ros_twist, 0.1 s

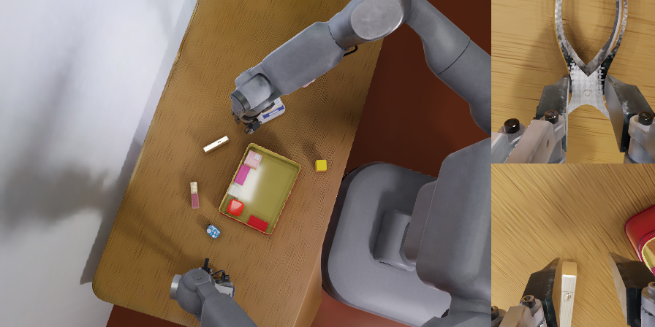R 557 -139 87, 9 10 -99, -86 52 -2, 35. L 517 326 32, -1 -1 -100, -15 99 0, 24. Camera 445 180 1448, 5 -16 -99, -95 -31 0

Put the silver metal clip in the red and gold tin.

right_twist: {linear: {x: 0.053, y: -0.074, z: -0.018}, angular: {x: 0.20, y: 0.02, z: -0.46}}
right_gripper: {position: 0.035}
left_twist: {linear: {x: -0.027, y: -0.129, z: 0.124}, angular: {x: 0.01, y: -0.03, z: 0.01}}
left_gripper: {position: 0.014}
